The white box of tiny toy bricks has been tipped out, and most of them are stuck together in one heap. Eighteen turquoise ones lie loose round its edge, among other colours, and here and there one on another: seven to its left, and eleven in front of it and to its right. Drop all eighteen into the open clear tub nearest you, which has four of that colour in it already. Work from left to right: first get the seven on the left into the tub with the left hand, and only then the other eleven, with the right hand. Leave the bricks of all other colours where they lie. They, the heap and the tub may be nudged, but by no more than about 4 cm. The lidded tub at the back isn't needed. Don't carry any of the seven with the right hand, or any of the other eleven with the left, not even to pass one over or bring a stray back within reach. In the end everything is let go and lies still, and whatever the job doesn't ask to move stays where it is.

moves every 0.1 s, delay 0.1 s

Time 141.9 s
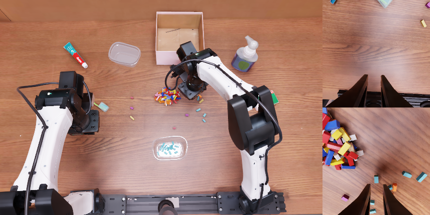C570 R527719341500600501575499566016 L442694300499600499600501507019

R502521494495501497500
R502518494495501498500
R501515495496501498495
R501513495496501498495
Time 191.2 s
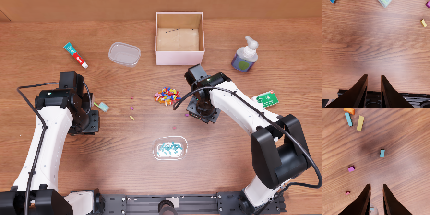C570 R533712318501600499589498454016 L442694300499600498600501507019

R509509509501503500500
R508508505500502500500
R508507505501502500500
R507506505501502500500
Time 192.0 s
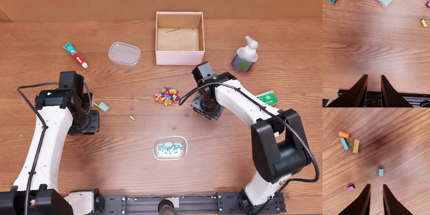C570 R537717323500600502586501449016 L442694300499600498600501507019

R502501501
R502500501
hold
hold
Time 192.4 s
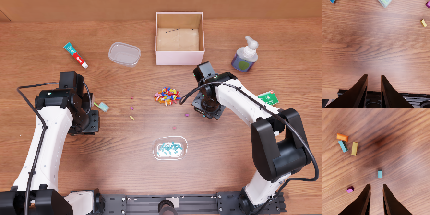C570 R538717324500600502585501448016 L442694300499600498600501507019

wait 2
R501507502500500499500
R502514504499501499500
R503517501497501499500
R504516497496500498500
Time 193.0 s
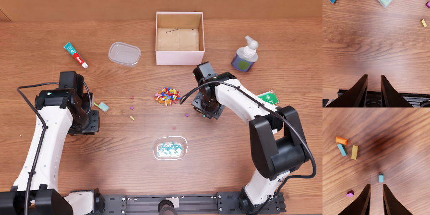C570 R538720325500600502585501447016 L442694300499600498600501507019

R503512496496499498500
R501510497497499499500
R501508498497499499500
R501506498
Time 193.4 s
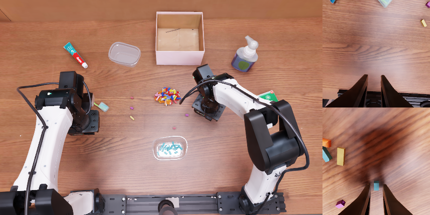C570 R539724323502600497585497448016 L442694300499600498600501507019

R500503500499500499495
R500501500499500500495
R500501500500500499495
R500501500500500499495
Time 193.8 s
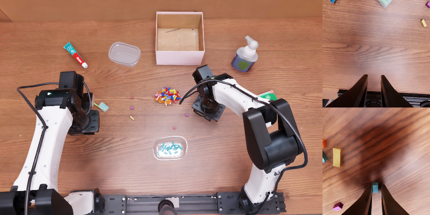C570 R539725323502600496585496448011 L442694300499600498600501507019

R501501500499500499495
hold
hold
hold
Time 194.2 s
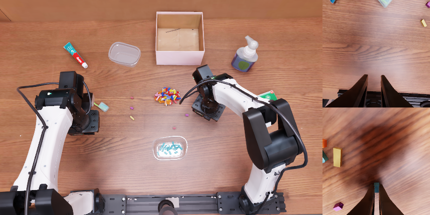C570 R539725323502600496585496448005 L442694300499600498600501507019

hold
R499495503502500500507
R499488505505500501500
R499480505506500502500
R499473505507500502500
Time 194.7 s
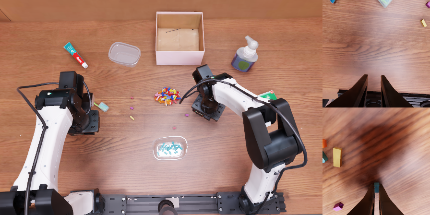C570 R539725323502600495585496448005 L442694300499600498600501507019

R500463503509500503500
R500454501510500503500
R500461501509500503500
R500474502506500502500
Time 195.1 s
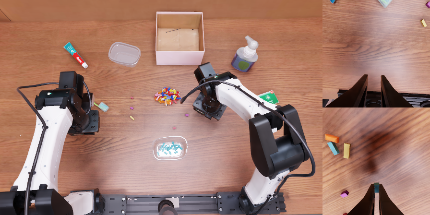C570 R539718323500600500585500448005 L442694300499600498600501507019

R500484501504500501500
R500486501504500501500
R500486503505500501500
R500486503505500501500
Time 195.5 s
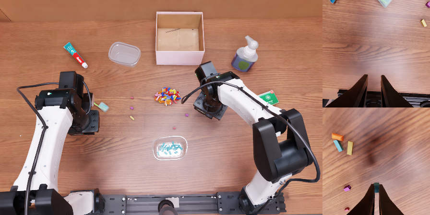C570 R539716323500600500585500448005 L442694300499600498600501507019

R500487502504500501500
R500491501
R501496500
R501500499
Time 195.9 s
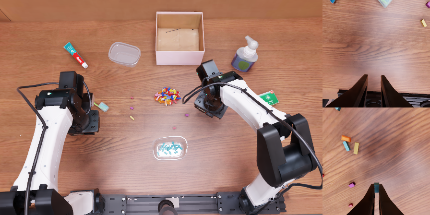C570 R539713324499600504585503448005 L442694300499600498600501507019

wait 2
R492492490499503500500
R483484481498506500500
R474481475499508500500
R468483475500510501500
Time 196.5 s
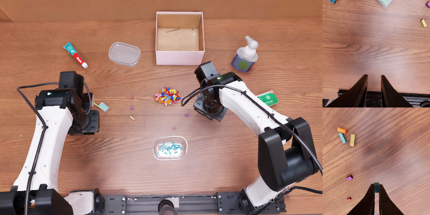C570 R537710319500600502585501447005 L442694300499600498600501507019

R470486476500511500500
R471490474499512500500
R470493473500512500500
R470494474500512500500
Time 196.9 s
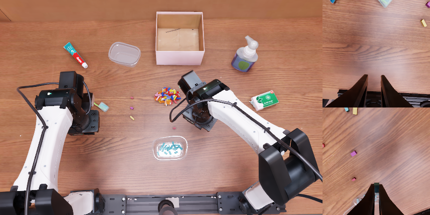C570 R527706310501600501581500442005 L442694300499600498600501507019

R471499471499512500500
R472504471498512499500
R474506472498512499500
R482507480498511499500
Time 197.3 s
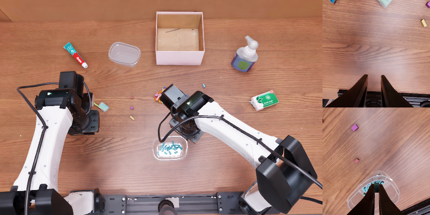C570 R517705301501600501577500437005 L442694300499600498600501507019

R488512484498510499500
R490516487498508499500
R490518487498507498500
R490517489498506499500
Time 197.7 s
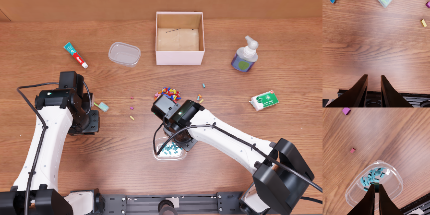C570 R513706296501600500573499432005 L442694300499600498600501507019

R492518491498505498500
R494518492497504498500
R494518492497504497500
R495518492497504497500
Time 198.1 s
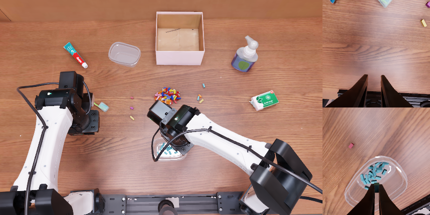C570 R511708294501600501571500429005 L442694300499600498600501507019

R494518491497503497500
R496517492497503498500
R497515494497502498522
R498513495497502498522
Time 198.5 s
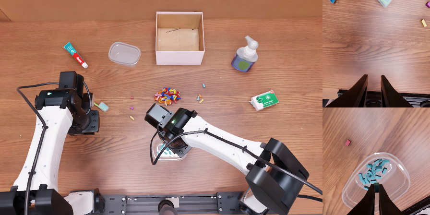C570 R510710293501600500569500428010 L442694300499600498600501507019

R498512496497501498512
R498512496497501498500
R498512496497501498500
R498510496498501498500
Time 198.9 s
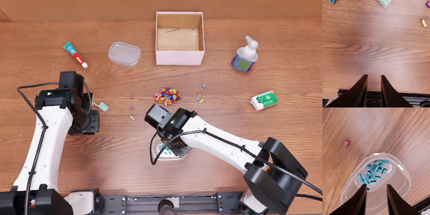C570 R510711292502600500569498427027 L442694300499600498600501507019

R498505497
R499502498
hold
hold
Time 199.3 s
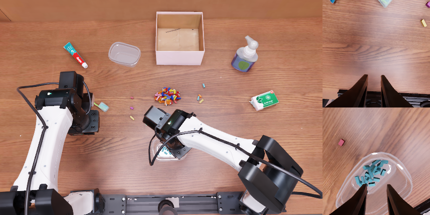C570 R509713292503600498568497427027 L442694300499600498600501507019

R502492504499504500500
R504483509499507500500
R507477522500510501500
R508474536502511503500
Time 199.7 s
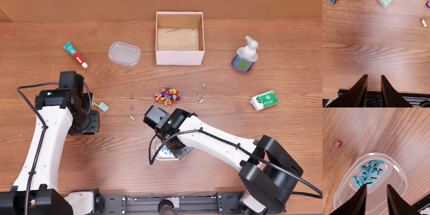C570 R511711292505600496566494425027 L442694300499600498600501507019

R508478534502509503500
R511485535502507502500
R513489537501506501500
R515490539501506500500
